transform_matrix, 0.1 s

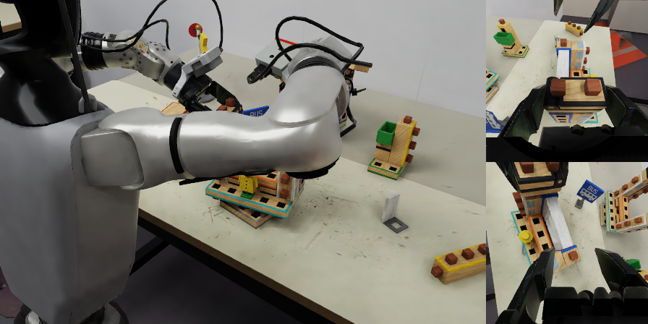R 321 -146 202, 37 50 -79, 93 -17 33, 50. L 300 -37 171, 19 -86 -48, -98 -21 -1, 63. Camera -253 -467 541, 67 49 -55, 59 -81 0
right matrix: -0.031 0.928 0.371 0.321 0.852 -0.169 0.495 -0.146 0.522 0.331 -0.786 0.202; gripper: 0.050
left matrix: 0.096 -0.978 0.186 0.300 -0.473 -0.209 -0.856 -0.037 0.876 -0.006 -0.482 0.171; gripper: 0.063

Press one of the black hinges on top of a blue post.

right matrix: -0.031 0.929 0.369 0.321 0.852 -0.168 0.496 -0.146 0.523 0.330 -0.786 0.201
left matrix: 0.099 -0.978 0.182 0.299 -0.480 -0.208 -0.852 -0.036 0.872 -0.003 -0.490 0.170; gripper: 0.023
